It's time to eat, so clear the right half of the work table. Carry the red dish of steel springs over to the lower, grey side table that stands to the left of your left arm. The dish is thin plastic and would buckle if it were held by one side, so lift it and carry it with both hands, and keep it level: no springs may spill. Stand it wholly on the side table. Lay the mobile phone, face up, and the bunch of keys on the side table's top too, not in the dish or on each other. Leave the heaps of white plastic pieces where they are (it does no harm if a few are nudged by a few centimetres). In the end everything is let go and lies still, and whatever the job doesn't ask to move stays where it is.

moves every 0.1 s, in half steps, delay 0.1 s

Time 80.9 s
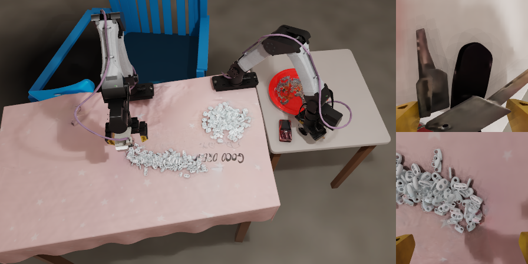C559 R431766400504597477401501488093 L609802433517598512551501414073

L518522503503496492500
L514524505504496494500
L509528509506496496500
L507524511506496496500
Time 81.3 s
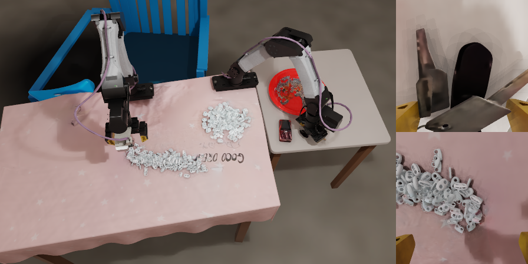C559 R431766400504597477401501488093 L611805432518598511552499415073

L507522511506496496500
L505522512506496496500
L503520514506498496500
L503518514508498499500
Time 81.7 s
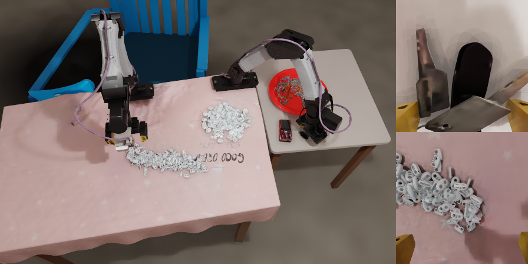C559 R431766400504597477401501488093 L612807432519598510553499415073

L503514514508498499500
L503512512508498499500
L505508510506498496500
L505506510506498496500
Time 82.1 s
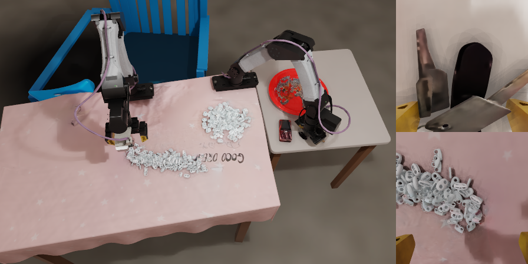C559 R431766400504597477401501488093 L611809432518598511553500415073

L505504510506498496500
L505506512506498496500
L503506510506498498500
L501504508
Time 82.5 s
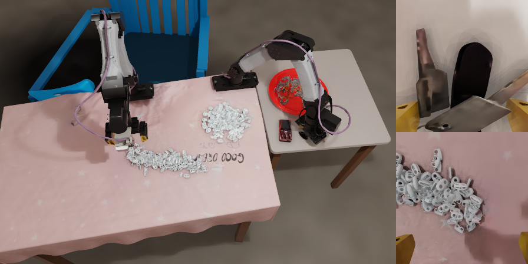C559 R431766400504597477401501488093 L612809433519597512553500415073

L500502506
hold
hold
L500500502502500500522
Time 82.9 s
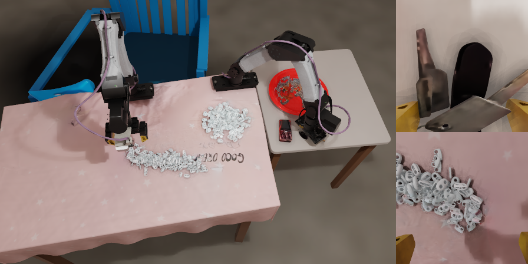C559 R431766400504597477401501488093 L612809434519597513554501416073

L500500502502500500522
L500500502500500500513
hold
hold
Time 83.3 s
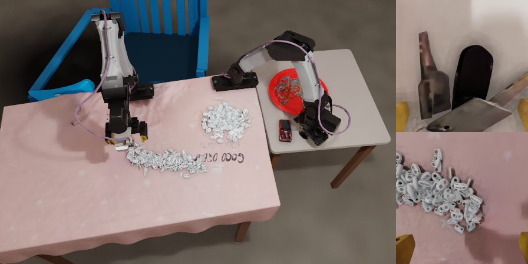C559 R431766400504597477401501488093 L612809434520597514554501416093

hold
L496494498
L496488498
L496468498
L498448496
L498422496
L505398490
